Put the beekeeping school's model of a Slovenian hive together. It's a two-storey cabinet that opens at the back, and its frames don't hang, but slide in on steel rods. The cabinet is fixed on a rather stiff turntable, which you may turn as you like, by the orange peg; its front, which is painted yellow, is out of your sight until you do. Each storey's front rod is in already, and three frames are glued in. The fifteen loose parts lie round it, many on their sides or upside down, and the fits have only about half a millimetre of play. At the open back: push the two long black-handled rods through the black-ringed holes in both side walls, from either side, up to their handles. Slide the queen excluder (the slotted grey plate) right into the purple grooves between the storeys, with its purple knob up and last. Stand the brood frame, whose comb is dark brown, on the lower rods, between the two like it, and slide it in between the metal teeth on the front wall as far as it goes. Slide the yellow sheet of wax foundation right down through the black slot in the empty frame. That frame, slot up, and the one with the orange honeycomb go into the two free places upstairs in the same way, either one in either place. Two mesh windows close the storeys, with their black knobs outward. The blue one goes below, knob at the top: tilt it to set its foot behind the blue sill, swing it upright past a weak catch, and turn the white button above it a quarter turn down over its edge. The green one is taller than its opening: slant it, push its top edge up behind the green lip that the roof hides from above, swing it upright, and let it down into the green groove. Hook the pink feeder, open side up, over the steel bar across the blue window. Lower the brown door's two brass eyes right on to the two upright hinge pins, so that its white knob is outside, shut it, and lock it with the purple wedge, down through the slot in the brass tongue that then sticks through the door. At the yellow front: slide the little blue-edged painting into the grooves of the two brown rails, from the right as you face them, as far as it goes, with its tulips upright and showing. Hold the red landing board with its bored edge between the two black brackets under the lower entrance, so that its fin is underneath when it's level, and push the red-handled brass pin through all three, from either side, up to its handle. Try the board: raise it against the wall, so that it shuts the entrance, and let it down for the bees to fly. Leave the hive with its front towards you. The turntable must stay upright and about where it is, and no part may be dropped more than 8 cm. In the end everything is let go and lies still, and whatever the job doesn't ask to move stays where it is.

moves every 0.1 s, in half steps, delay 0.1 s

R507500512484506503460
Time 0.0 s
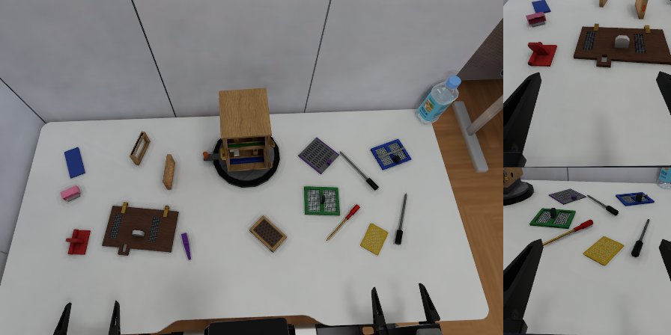C565 R573689271491501600600499509097 L411693262494515599600504506097

R516498525470512504460
R520500533462516506460
R518502537462516506474
R519508541462518506487
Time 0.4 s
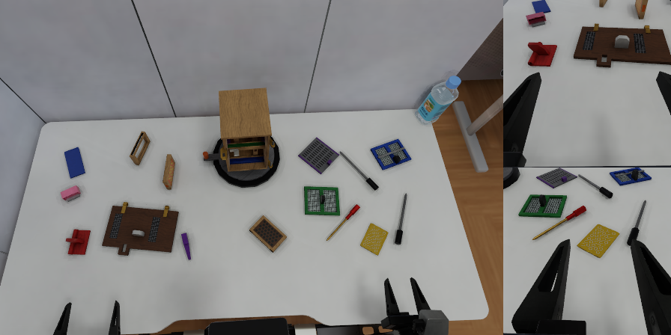C565 R576689276498524597600503501041 L411693262494515599600504506097

R521512543462518506500
R523518546462518504500
R523520550462518504500
R525528550462518506500
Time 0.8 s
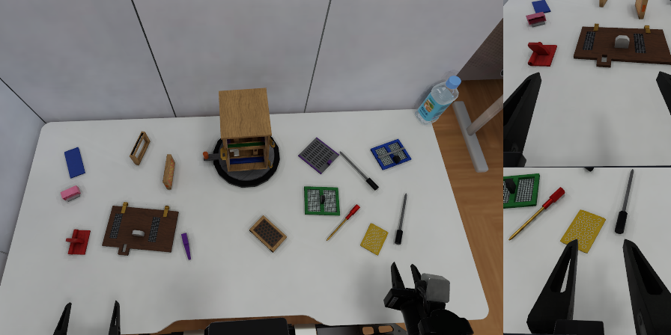C565 R580693285509548587599505487039 L411693262494515599600504506097

R529534550464520506500
R531540546466520504500
R525538540470516502500
R522530531476514502500
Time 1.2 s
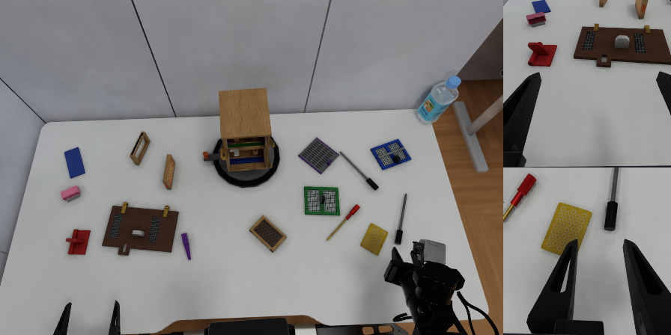C565 R585700293516567572597503475039 L411693262494515599600504506097

R516524525482510503500
R515522519486508501500
R513518515490506501500
R511514511492506499500
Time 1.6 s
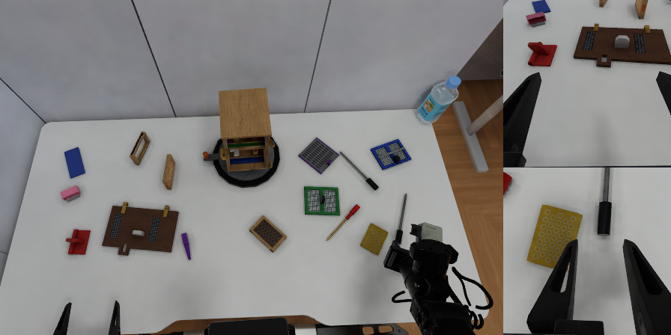C565 R587705297519575563595502470039 L411693262494515599600504506097

R509510511494506500500
R507508512494504500500
R507508512494504502500
R509510511494506502500
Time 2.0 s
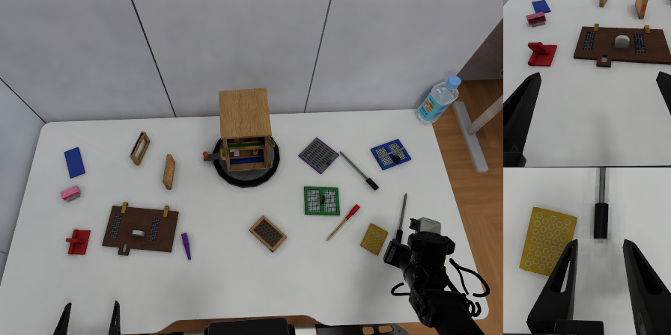C565 R588707299520578559595500468039 L411693262494515599600504506097

R508508507496504500500
R506502504
R504498502
R504496502
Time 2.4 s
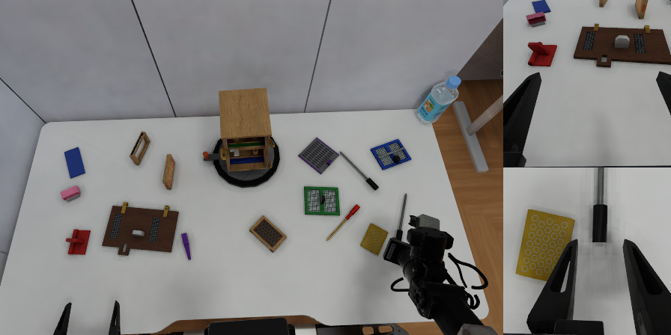C565 R589708299520579557594500466039 L411693262494515599600504506097

R504496502
R504496502
R502498502
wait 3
R500518506500500500491
R501536512498498502491
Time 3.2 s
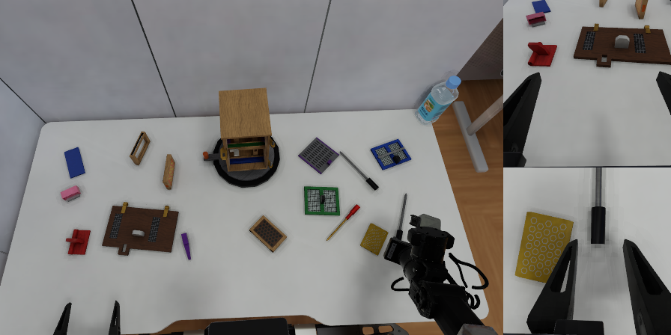C565 R589708301521578559594500466035 L411693262494515599600504506097

R501546510494498502495
R503540508
R503530508
R504528506
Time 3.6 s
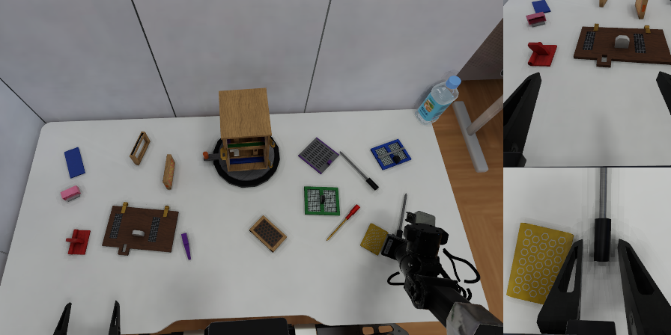C565 R590715304520579558594500467030 L411693262494515599600504506097

R500518502498500502470
R498510498498500502470
R498504496500500500484
R498502498500500500487
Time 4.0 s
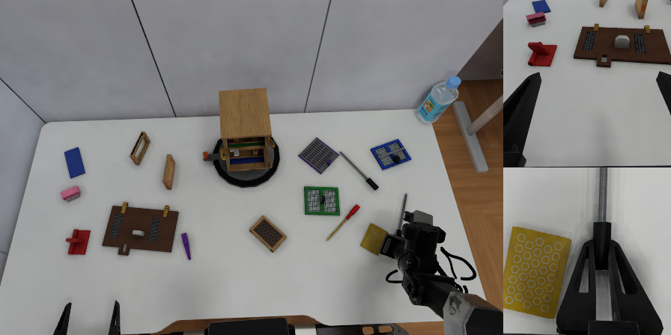C565 R590717304520579558594500467014 L411693262494515599600504506097

R498502498500498500487
R500502498498500500487
R500492498500500500490
R500480502502500500490
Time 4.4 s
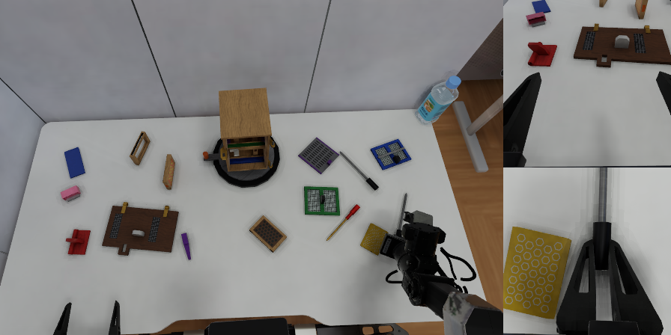C565 R590717303520580557594500467014 L411693262494515599600504506097

R502464502
R502452506
R502464506
R502482506
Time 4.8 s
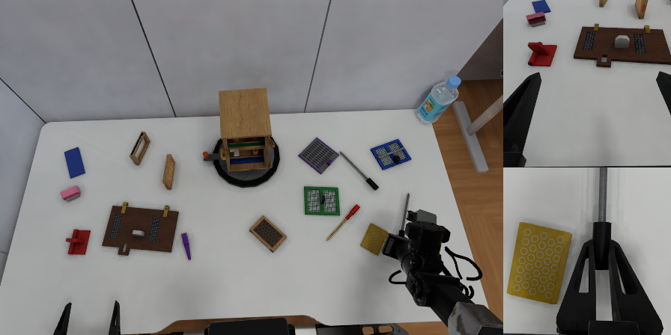C565 R590711303520579557594500467014 L411693262494515599600504506097

R502494504
R502496504
R502494504
R500496504
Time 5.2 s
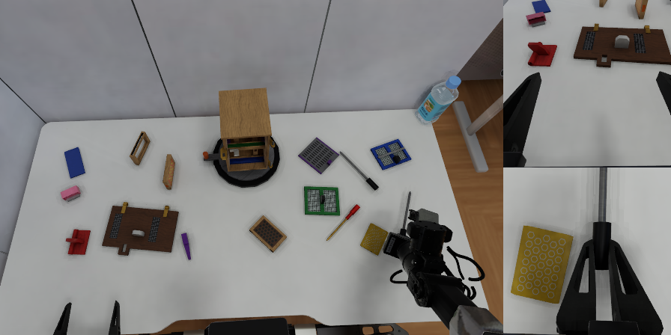C565 R590711303520579557594500466014 L411693262494515599600504506097

R500496502
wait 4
R491480515505490492490
R480460527511480483490
R472468534515474479490
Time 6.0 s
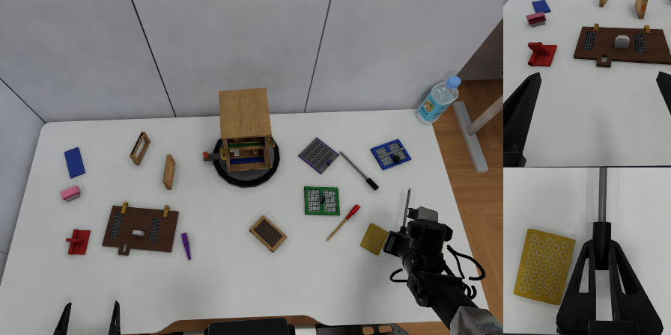C565 R588706307521574564597494475014 L411693262494515599600504506097

R470486534515472479490
R470496532513470479490
R470498532511470479490
R468492536515470479490
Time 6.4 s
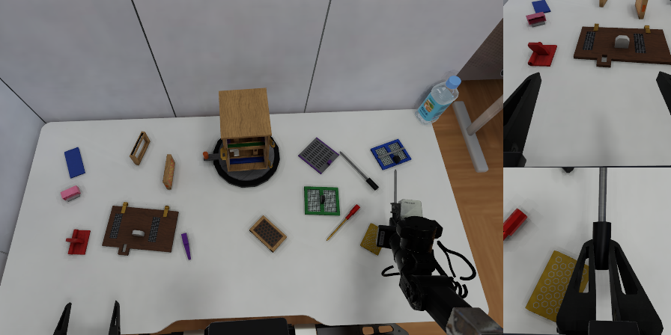C565 R583703314517564574598482492014 L411693262494515599600504506097

R468490536515470479490
R468492534515470479490
R470492534515472479490
R470494534515472481490
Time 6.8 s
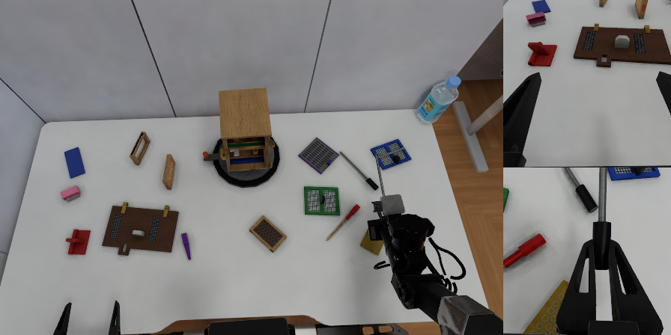C565 R577699323509550586593465511014 L411693262494515599600504506097

R470492536515470481490
R472492536515472479490
R474492534515472479490
R473490538515472479490
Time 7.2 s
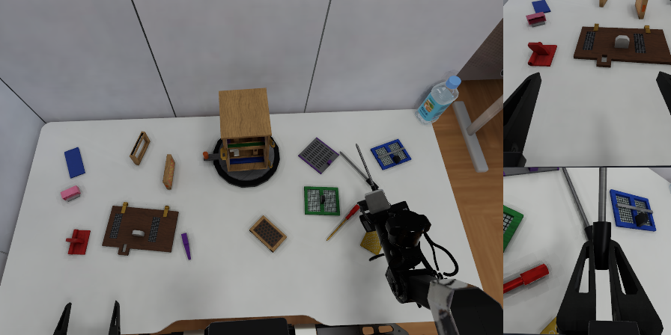C565 R571696329498540592584450523014 L411693262494515599600504506097

R477486541517474479490
R477486541517474479490
R477486541517474479490
R475488540517474479490
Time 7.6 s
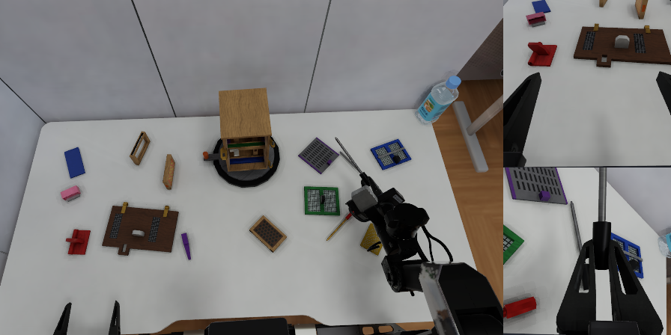C565 R565692338482528594566433532014 L411693262494515599600504506097

R475488540515474479490
R475488538515472479490
R475486538517472479490
R477486541517474479490
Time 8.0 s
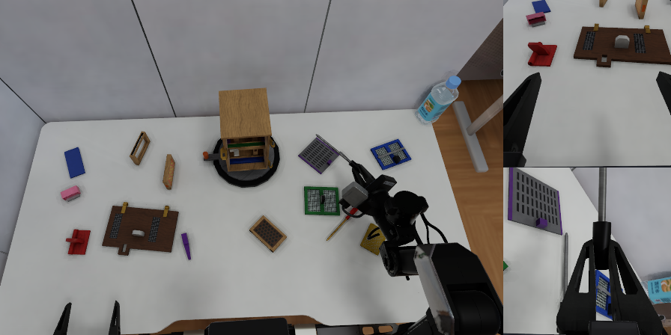C565 R559689345466521592547419535014 L411693262494515599600504506097

R475488540515474479490
R475488540515472479490
R475488540515472479490
R477486541517474479490
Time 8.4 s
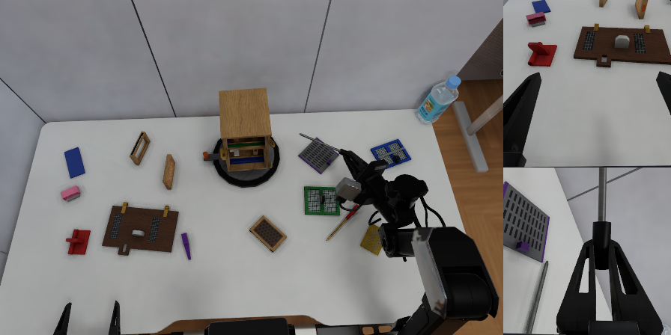C565 R554687352452517586529410533014 L411693262494515599600504506097

R475486540517474479490
R475488540515472481490
R475486540515472481490
R488492527509486489490
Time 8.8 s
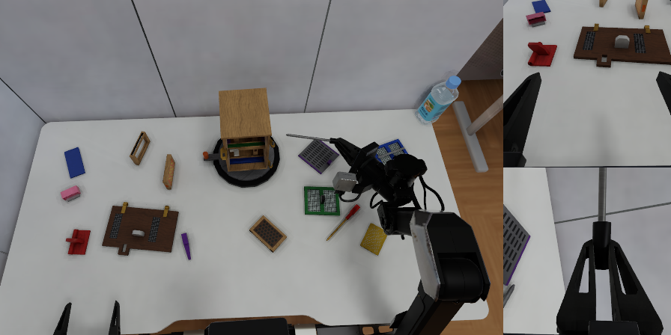C565 R548684359437515577508404525014 L411693262494515599600504506097

R487494519507488490490
R479496517509486489490
R477494519509486491490
R477498513505488492490
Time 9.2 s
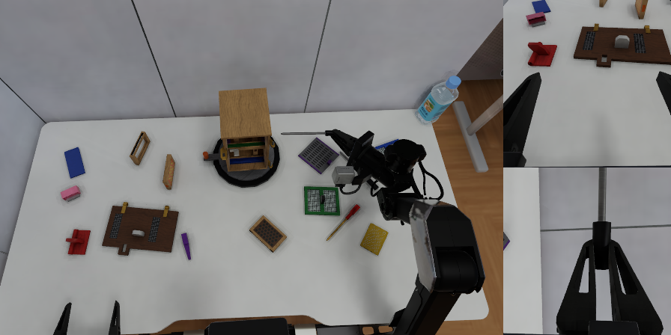C565 R545682362432515572499402519014 L411693262494515599600504506097

R486500507500492496490
R488500503
R486498501502500500490
R482500499
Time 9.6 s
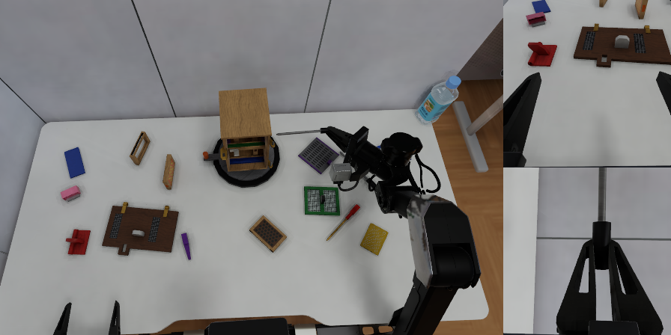C565 R542681364430515570497402518014 L411693262494515599600504506097

R482500499
R484500499500498498490
R488500499
R494500500
